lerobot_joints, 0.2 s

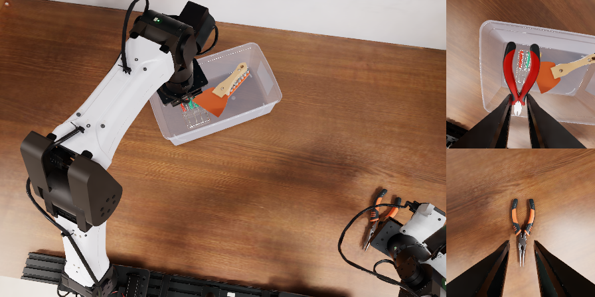R joints -35 60 27 -28 -6 -10, 210 -376 78, 45 -19 -87, -40 -91 -1, 38. L joints -18 125 119 -79 -7 -54, 433 135 144, 10 8 -99, 60 -80 -1, 24. Camera 148 -3 750, 27 4 -96, 15 -99 0
{"right_j1.pos": -35.4, "right_j2.pos": 59.7, "right_j3.pos": 26.7, "right_j4.pos": -28.1, "right_j5.pos": -6.0, "right_j6.pos": -10.3, "right_grip.pos": 41, "left_j1.pos": -18.1, "left_j2.pos": 125.3, "left_j3.pos": 119.5, "left_j4.pos": -78.7, "left_j5.pos": -6.6, "left_j6.pos": -54.4, "left_grip.pos": 25}

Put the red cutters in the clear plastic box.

{"right_j1.pos": -35.4, "right_j2.pos": 59.1, "right_j3.pos": 25.5, "right_j4.pos": -27.5, "right_j5.pos": -5.9, "right_j6.pos": -10.2, "right_grip.pos": 83, "left_j1.pos": -18.1, "left_j2.pos": 124.1, "left_j3.pos": 116.4, "left_j4.pos": -76.8, "left_j5.pos": -6.5, "left_j6.pos": -54.3, "left_grip.pos": 0}
